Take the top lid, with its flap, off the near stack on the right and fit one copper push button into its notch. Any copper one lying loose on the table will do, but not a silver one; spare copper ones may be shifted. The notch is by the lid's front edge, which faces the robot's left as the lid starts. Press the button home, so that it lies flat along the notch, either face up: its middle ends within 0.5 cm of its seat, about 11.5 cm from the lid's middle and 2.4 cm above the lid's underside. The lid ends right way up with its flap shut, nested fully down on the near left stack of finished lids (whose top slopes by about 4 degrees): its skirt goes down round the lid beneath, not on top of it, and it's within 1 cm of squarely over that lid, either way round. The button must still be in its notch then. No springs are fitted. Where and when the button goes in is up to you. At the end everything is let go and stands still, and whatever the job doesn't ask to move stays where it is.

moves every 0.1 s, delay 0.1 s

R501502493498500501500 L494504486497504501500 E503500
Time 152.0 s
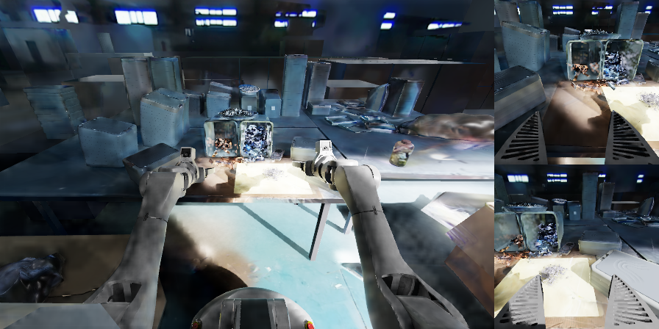C530 R565607444503539592600501497119e553590287 L448615443496544590600502503119e436591284 E500530

R502503487496501503500 L488508473493508503500
R503504485496501504500 L483510470492508504500
R501504485496501503500 L483510469492508503500
R502505483495501503500 L483510467492509503500
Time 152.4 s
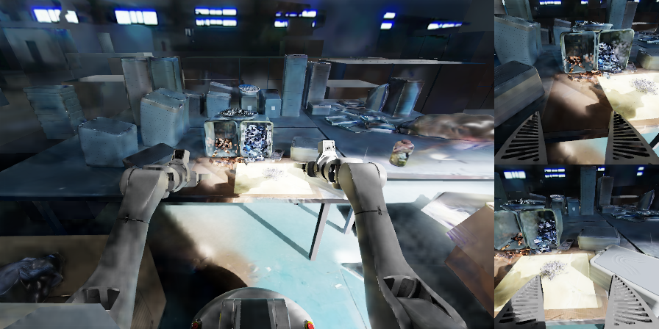C530 R566607440502543590600504495119e552590286 L445618434504552586600505492119e427590281 E500530

R502504484496501504500 L483510469492508504500
R503504485496501504500 L482510469492508504500
R501506484495501504500 L482510468492509504500
R501504485495501503500 L482509470493508504500
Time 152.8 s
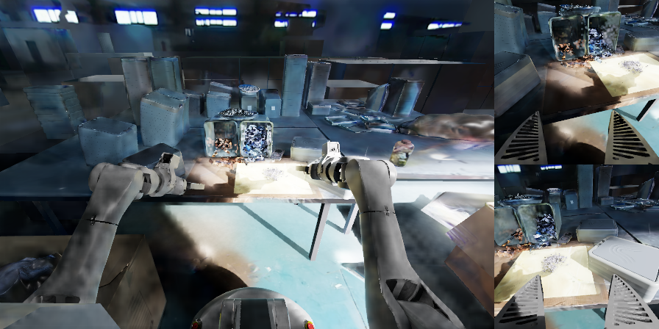C530 R568609434502549587599508494119e551590286 L440622421513561578597507478119e414586277 E500530

R501503485496501503500 L482509469492508504500
R503503484496501503500 L482510467492509504500
R503504485496501503500 L482509469493508504500
R502504485496501504500 L483510469492508504500
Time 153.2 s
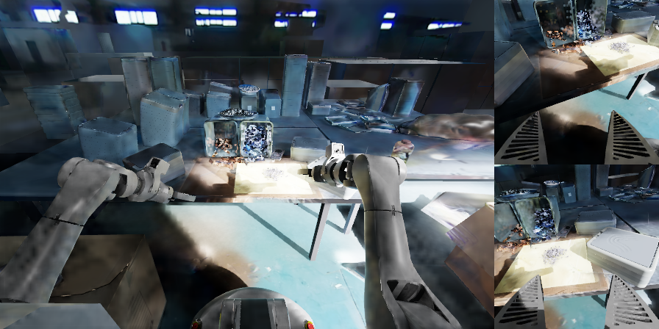C530 R568611428501554584599511492119e551590286 L434625408519570569593509465119e401578273 E500530

R502504484495501504500 L483510467492509504500
R501503485496501503500 L482509469492508504500
R507505483494502502500 L482509469492508504500
R512506479493502502500e547502500 L483509468492509504500
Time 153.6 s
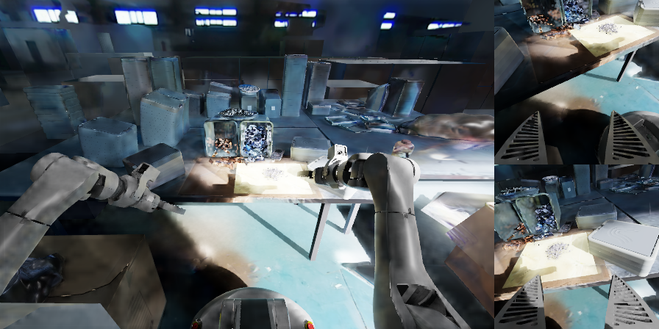C530 R567612423498557582598517491119e555591285 L428629395524578558588508453119e391568268 E500530

R514507478493502502500e538501499 L484510470493509503500e480467490
R514507478493503502500e530500498 L484511469492509503500e482466491
R513506482495503502500 L481511468492509505500
R510504487496502502500 L484509471493508504500
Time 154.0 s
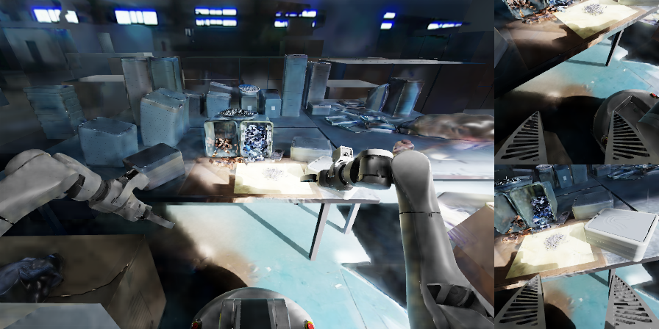C530 R569614415497564577597520487119e567592285 L423632383528584546581506441119e384556265 E500530

R503503491497500501500e514500498 L491507481495505502500
R505502493498501500500 L493506484496504502500
R504502493498501501500 L494505484496504502500
R501502493e511500497 L494505485496504501500
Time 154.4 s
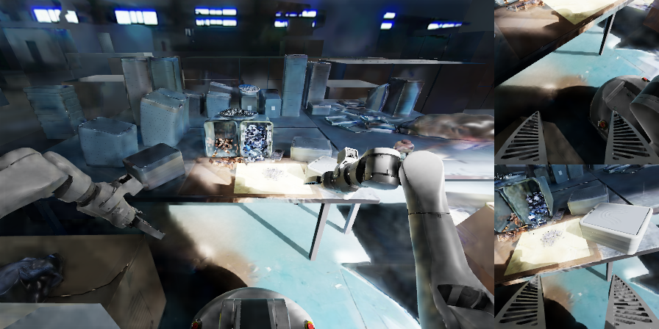C530 R571615412497567575597521485119e571592284 L419634375528588538576505435119e381549264 E500530

R501502494498500501500e516500495 L495505487497504501500
R504503494 L496504489497503501500
R503502496 L497504491498502501500
R500501497499501501500 L497502493498502501500
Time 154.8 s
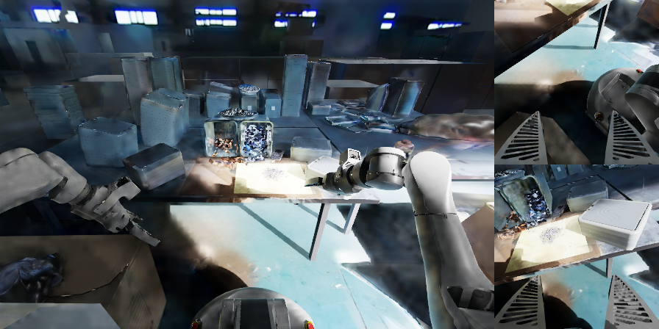C530 R572616409496568573596522484119e575591283 L417636370528590533573503431119e380545263 E500530

R501500497e518499494 L497502493
R499500497e528498491 L497502494499502500500
R507502496498501499500 L498502493498502500500
R505501497 L498501495
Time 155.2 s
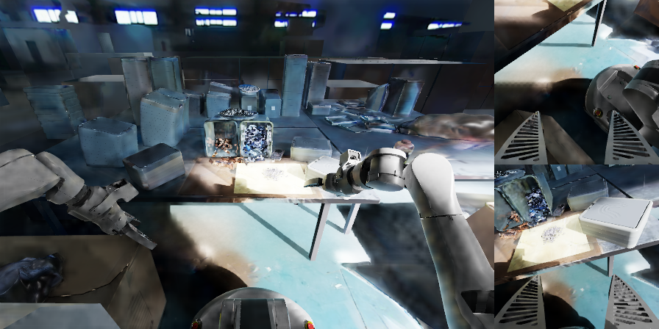C530 R571616408495568573596524484119e581591281 L416637368528591531571502429119e379544263 E500530

R505501499e533491493
R507500499e519494496
R508498500e503499499
R501499500e493503501
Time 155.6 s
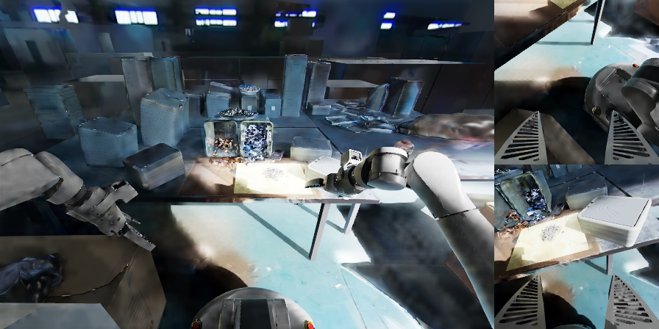C530 R572616408496569572596523484119e592588279 L415637367528591530570502429119e379543263 E500530

Re493503501
Re494503500
Re494503500
Re492504501
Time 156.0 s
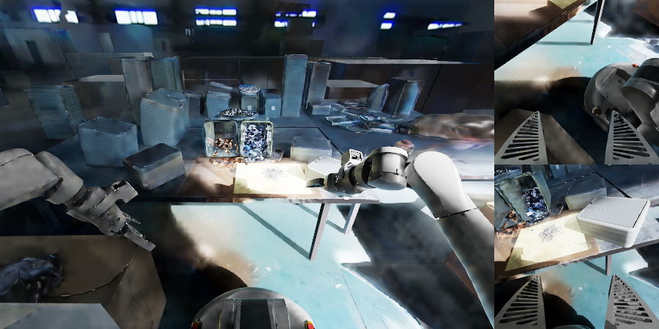C530 R572616408496569572596523483119e593588278 L415637367528591530570501429119e379543263 E500530

Re515494497
Re527487494
R504498501e532482494
R502499501e533479494
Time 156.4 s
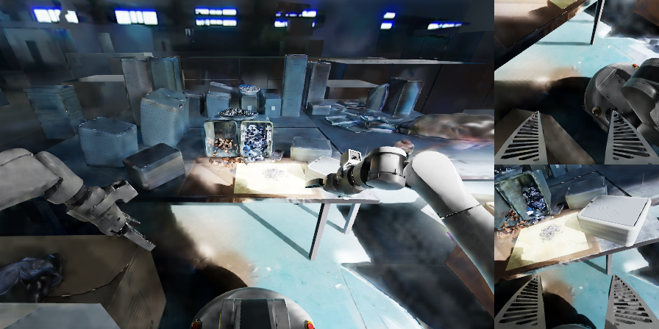C530 R572616408496570572596523483119e599585278 L415637367528591530570501429119e379543263 E500530

Re535476494
R503500499e536471494
R505501499e537468495
R506502499e536465496
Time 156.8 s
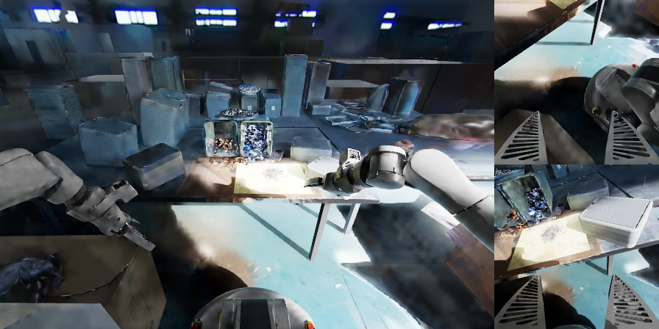C530 R570615408495569572596523484119e608577277 L415637367528591530570501429119e379543263 E500530

R507502498e534462497
R507502498e532459497
R509502499e530457499
R511500500e527456500
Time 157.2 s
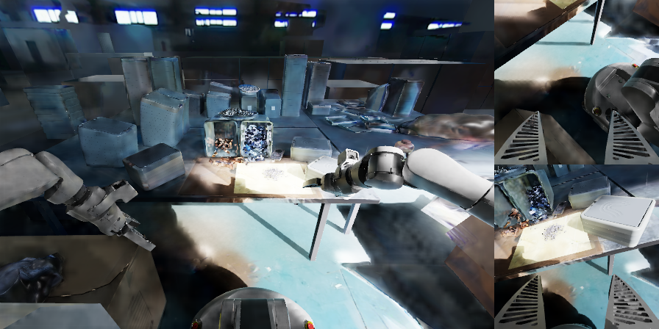C530 R569616408495569572596523485119e618567277 L415637367528591530570501429119e379543263 E500530

R512500499e525454500
R512500499e522453501
R510504496e521448502
R509506496e520441505
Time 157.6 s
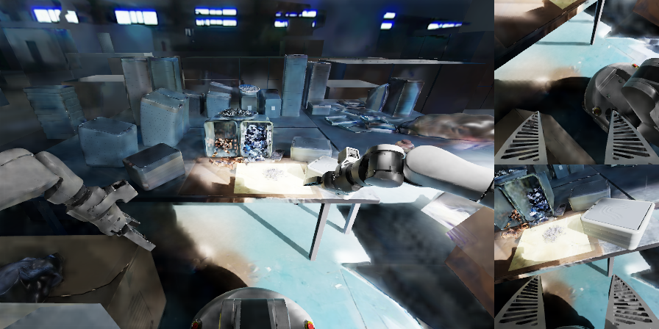C530 R569614409495569572596522486119e623557279 L415637367528591530570501429119e379543263 E500530

R511506495499503501500e520433506
R514506494499504502500e520423507
R518506494499504502500e519413509
R521507493499505502500e518403511
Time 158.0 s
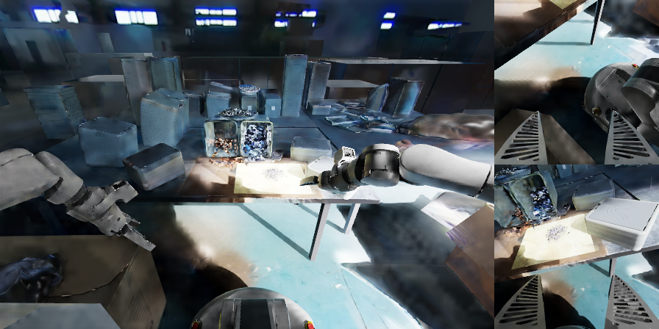C530 R566614410494569572597522488119e624553281 L415637367528591530570501429119e379543263 E500530

R524507492499505502500e516393514
R526507492499506502500e514383518
R528506491499506502500e511375521
R530506491499507502500e510379519
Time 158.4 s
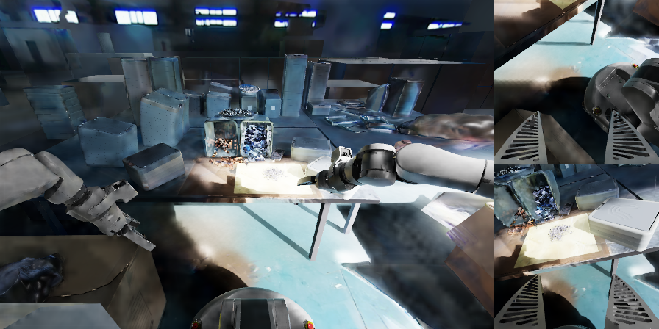C530 R564614410493569572597522489119e625549283 L415637367528591530570501429119e379543263 E500530

R532506490499507502500e510383517
R534506490499508502500e509387516
R536506490499508502500e509391514
R537506489499508502500e508395512
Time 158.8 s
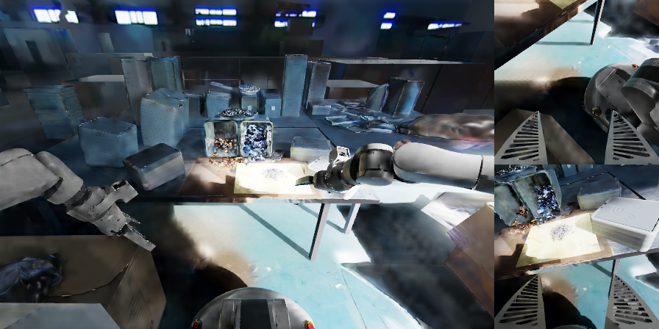C530 R562614411492569572597522490119e625545285 L415637367528591530570501429119e379543263 E500530

R538506489499508502500e508399511
R540505489499509502500e508403509
R542505489499509502500e507407507
R545505489499509501500e507411505
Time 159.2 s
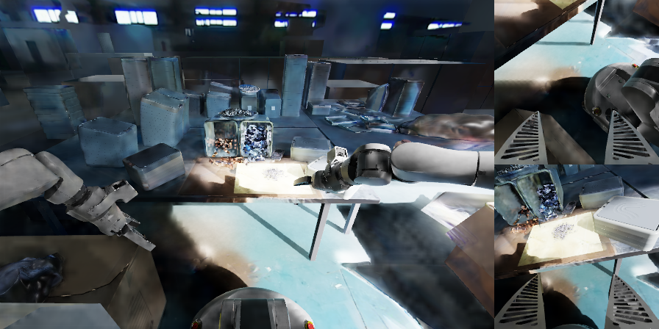C530 R560615411491569572597522491119e625541287 L415637367528591530570501429119e379543263 E500530

R548504490499510501500e507415503
R551504490499510501500e508420501
R555503491500511500500e508424498
R559503492500511500500e508429496
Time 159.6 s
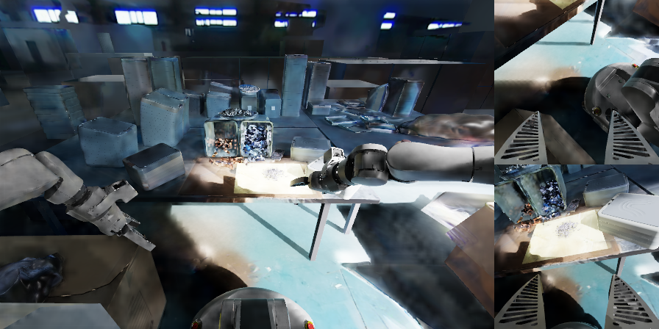C530 R557615410488569571597524493119e625536289 L415637367528591530570501429119e379543263 E500530

R562502492500512499500e509434494
R564502493500512499500e509439491
R565501493500512499500e509444489
R500500500500500500500
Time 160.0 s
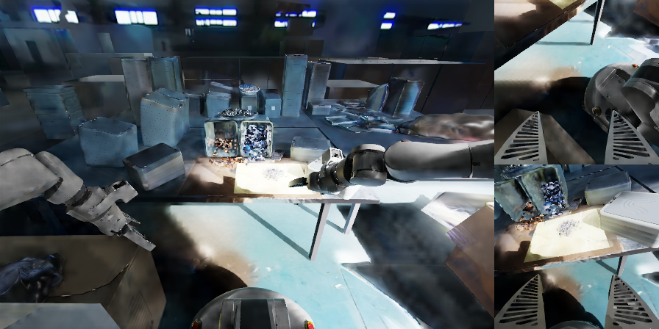C530 R556616409488570571597524493119e625531292 L415637367528591530570501429119e379543263 E500530

R500500500
R517507494499504501500
R534512493498508502500
R535512493498508502500
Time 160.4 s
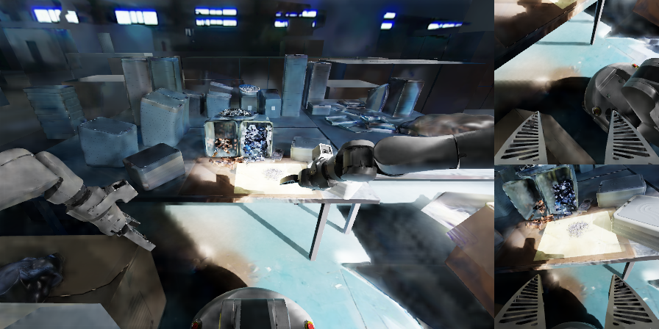C530 R547613411484568571597522500119e623529296 L415637367528591530570501429119e379543263 E500530

R535512493498508502500e510507481
R535512492498508502500 B505501497
R529525484495505500500e506490491 B510501493
R521526483495503498500e503488496 B515502490
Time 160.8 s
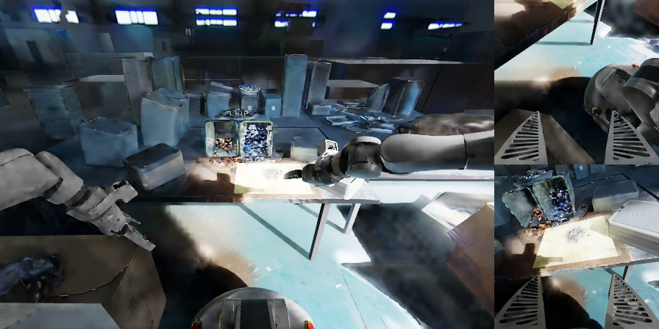C530 R551611412485567573597525496119e624530293 L415637367528591530570501429119e379543263 E500530

R515513491498502498500 B519502488
R511517489497502499500 B520503487
R509516490497501499500 B521504487
R506511493 B521504487
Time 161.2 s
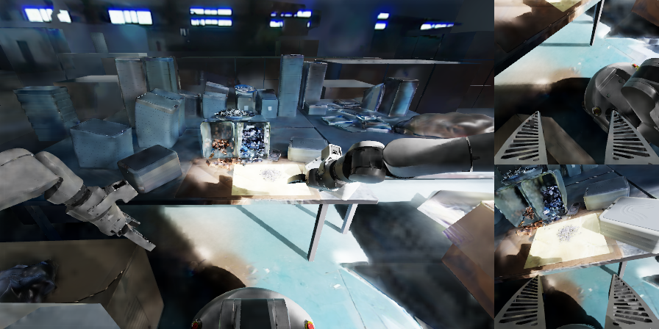C530 R555614411487569572597524494119e624527293 L415637367528591530570501429119e379543263 E500530

R502503498 B521505487
R501503498 B521505487
R500503498 B521505487
B522505487
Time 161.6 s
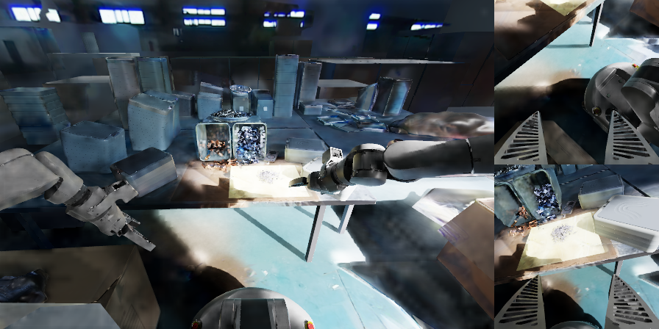C530 R556615410488569571597523493119e625527292 L415637367528591530570501429119e379543263 E500530

B522504487
B522504487
B522504487
B521505487
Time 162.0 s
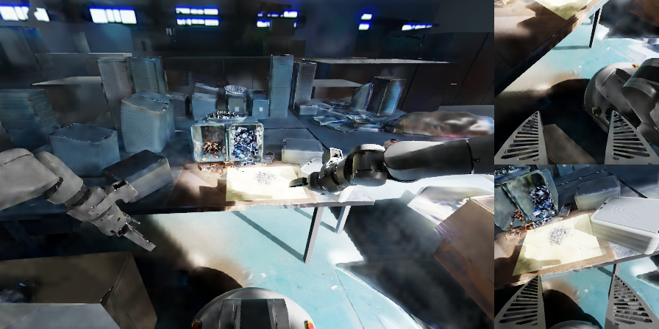C530 R556616409488570571597524493119e625527292 L415637367528591530570501429119e379543263 E500530

B521505487
B521505487
B521505487
B521505487
